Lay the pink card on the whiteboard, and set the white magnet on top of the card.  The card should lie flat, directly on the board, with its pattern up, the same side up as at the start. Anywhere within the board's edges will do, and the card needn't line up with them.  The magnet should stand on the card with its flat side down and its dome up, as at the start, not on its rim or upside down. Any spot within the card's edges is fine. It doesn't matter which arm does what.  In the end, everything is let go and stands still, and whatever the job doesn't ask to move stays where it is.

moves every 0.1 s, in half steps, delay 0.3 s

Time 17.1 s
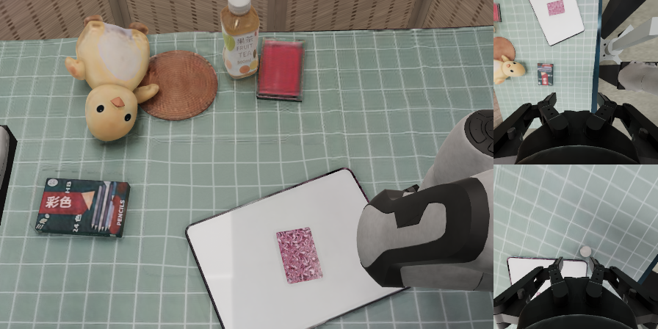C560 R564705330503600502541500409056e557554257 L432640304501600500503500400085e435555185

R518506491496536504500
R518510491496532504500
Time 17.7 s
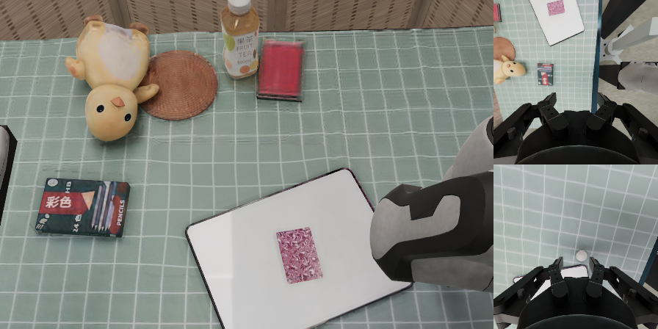C560 R569705329502600501517501401056e558554257 L432640304501600500503500400085e435555185

R504516498496506502500
R502516498
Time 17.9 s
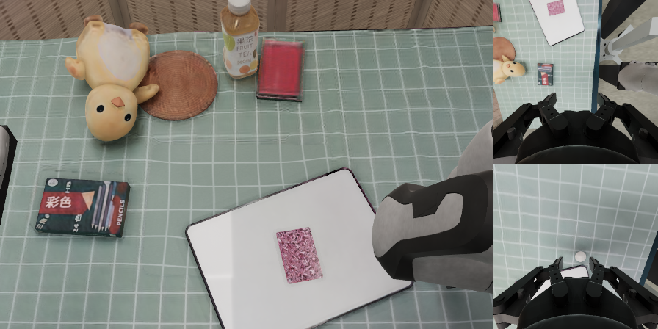C560 R569705328502600501512501401056e558554257 L432640304501600500503500400085e435555185

R502514500
R502512500
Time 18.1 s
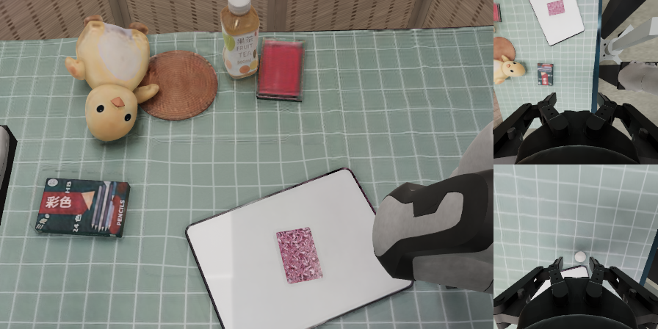C560 R569705328502600501511501401056e558554258 L432640304501600500503500400085e435555185

R502512500
R502512502
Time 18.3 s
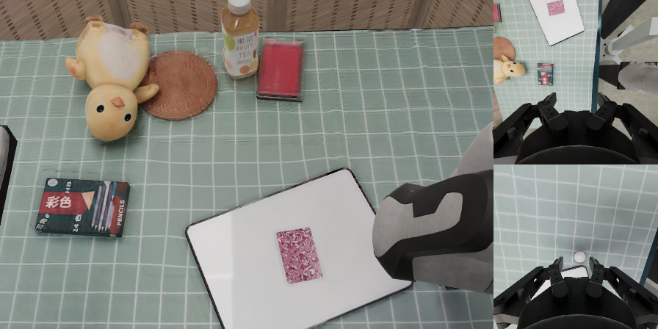C560 R569705328502600501511501401056e558554258 L432640304501600500503500400085e435555185

R502508504
R500506506
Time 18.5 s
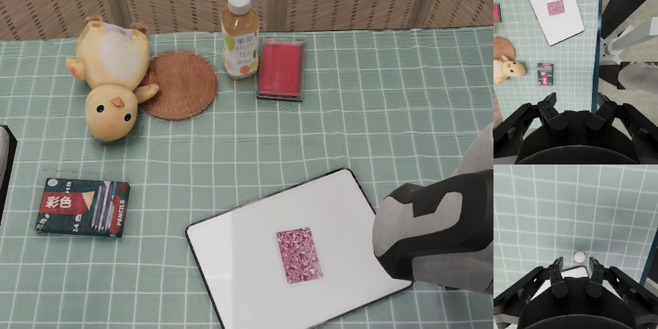C560 R569706328501600500510500400056e558554258 L432640304501600500503500400085e435555185

R500502508
R500500506
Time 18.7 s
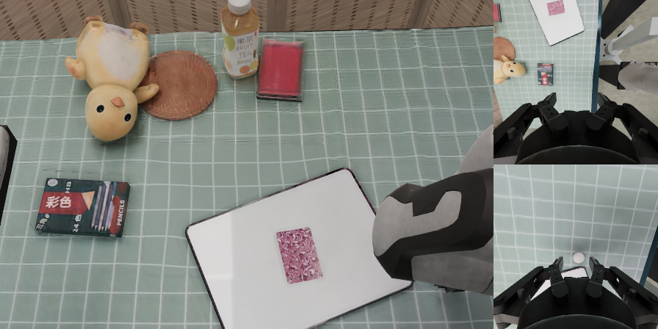C560 R570707327501600500508500400056e558554259 L432640304501600500503500400085e435555185

R500498504
hold
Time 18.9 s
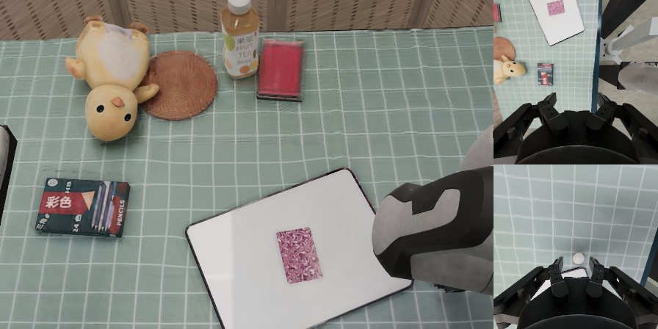C560 R570707327501600499508499400056e558555259 L432640304501600500503500400085e435555185

hold
hold
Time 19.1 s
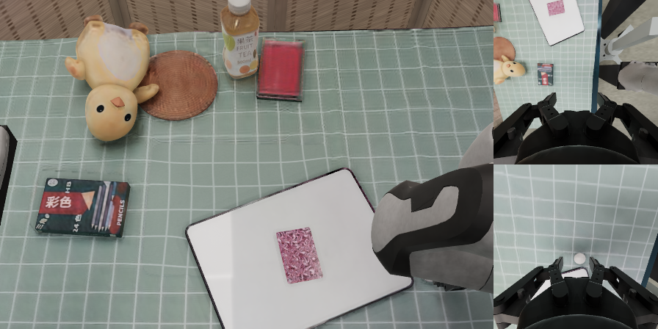C560 R570707328501600500509500400056e558555260 L432640304501600500503500400085e435555185

hold
hold
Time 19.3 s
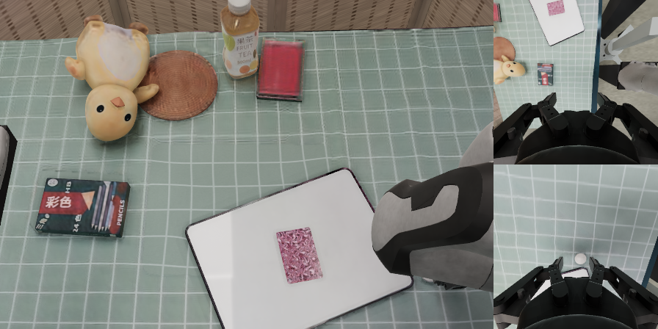C560 R570707329501600500509500400056e558555260 L432640304501600500503500400085e435555185

R498504494
R498508492
R496510490
R497514486
R499518484
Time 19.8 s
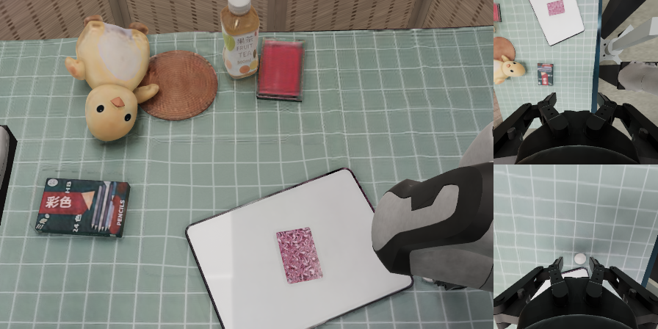C560 R570707328501600499509499400056e558555260 L432640304501600500503500400085e435555185

R499518484
R501520488
